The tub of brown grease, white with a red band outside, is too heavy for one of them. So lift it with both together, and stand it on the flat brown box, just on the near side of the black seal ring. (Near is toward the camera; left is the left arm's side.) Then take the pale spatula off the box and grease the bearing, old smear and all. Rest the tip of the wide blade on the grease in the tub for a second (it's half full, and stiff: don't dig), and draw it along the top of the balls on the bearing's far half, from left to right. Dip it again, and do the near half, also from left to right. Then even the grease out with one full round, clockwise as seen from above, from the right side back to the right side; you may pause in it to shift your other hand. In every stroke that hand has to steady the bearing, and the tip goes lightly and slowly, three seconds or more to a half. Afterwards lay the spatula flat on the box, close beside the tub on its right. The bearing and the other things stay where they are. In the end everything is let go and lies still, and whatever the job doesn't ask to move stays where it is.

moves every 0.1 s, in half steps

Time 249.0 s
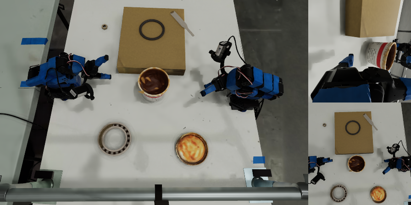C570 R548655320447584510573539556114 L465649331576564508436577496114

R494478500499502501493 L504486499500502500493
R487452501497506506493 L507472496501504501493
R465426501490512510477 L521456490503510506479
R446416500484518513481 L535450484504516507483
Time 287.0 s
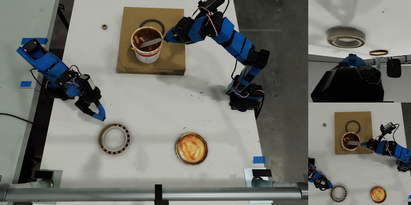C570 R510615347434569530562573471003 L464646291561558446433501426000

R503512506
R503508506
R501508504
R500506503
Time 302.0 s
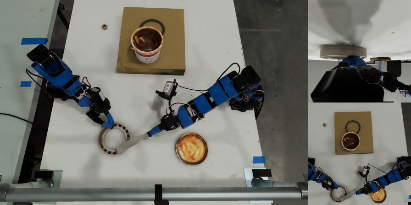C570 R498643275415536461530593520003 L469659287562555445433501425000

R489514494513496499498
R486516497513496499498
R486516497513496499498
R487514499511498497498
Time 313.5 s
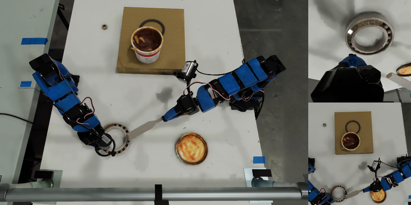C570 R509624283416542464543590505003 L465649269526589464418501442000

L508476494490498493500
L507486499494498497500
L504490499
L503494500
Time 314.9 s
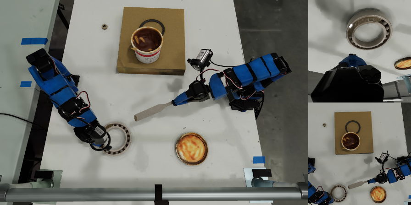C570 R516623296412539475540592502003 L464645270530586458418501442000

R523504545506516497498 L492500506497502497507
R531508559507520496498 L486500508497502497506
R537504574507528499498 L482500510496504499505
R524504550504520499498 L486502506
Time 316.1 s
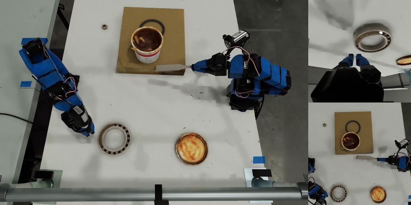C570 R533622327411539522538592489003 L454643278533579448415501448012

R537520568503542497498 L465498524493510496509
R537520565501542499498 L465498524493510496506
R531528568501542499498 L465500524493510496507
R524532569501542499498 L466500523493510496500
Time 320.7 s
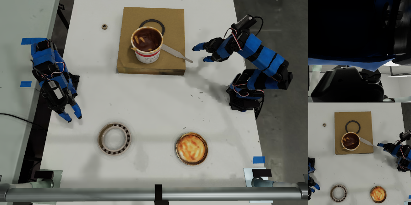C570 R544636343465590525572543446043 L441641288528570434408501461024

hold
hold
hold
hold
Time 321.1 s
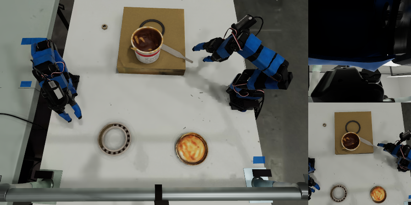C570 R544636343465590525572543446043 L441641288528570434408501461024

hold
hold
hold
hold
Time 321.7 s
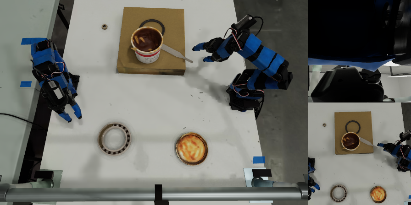C570 R544636343465590525572543446043 L441641288528570434408501461024

done
